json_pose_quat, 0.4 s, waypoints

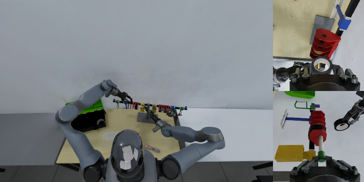R 529 -111 299, 80 59 8, -9 0 100, 18. L 550 23 380, 6 -65 -76, 100 7 2, 52. Camera -111 -51 1242, 68 2 -74, 0 -100 -3
{"right": {"position": [0.529, -0.111, 0.299], "rotation": [0.350, 0.291, 0.614, 0.645], "gripper": 0.018}, "left": {"position": [0.550, 0.023, 0.380], "rotation": [0.259, 0.642, 0.684, -0.230], "gripper": 0.052}}

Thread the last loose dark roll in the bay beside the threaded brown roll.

{"right": {"gripper": 0.000}, "left": {"position": [0.549, 0.024, 0.369], "rotation": [0.239, 0.700, 0.637, -0.215], "gripper": 0.011}}
